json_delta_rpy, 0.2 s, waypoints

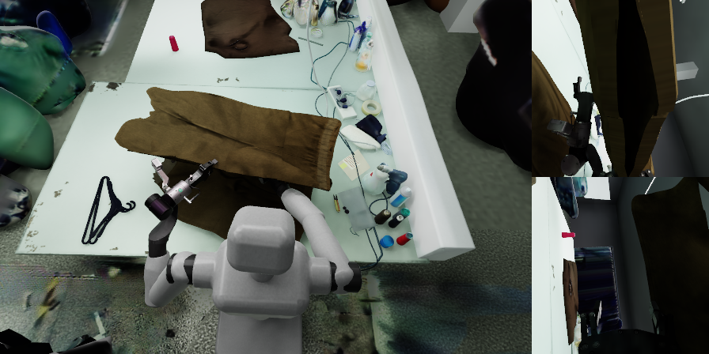R 686 135 252, 80 55 25, -21 -14 97, 70. L 410 209 371, 79 -60 -11, 1 -16 99, 21. Camera -149 -1 1288, 49 1 -87, 5 -100 2

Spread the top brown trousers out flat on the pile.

{"right": {"position": {"x": 1.8, "y": -0.9, "z": 0.0}, "rotation": {"roll": -0.1, "pitch": 0.1, "yaw": -0.3}, "grip": 1.00}, "left": {"position": {"x": -2.6, "y": 0.9, "z": -1.1}, "rotation": {"roll": 0.1, "pitch": 0.1, "yaw": 0.1}, "grip": 0.00}}
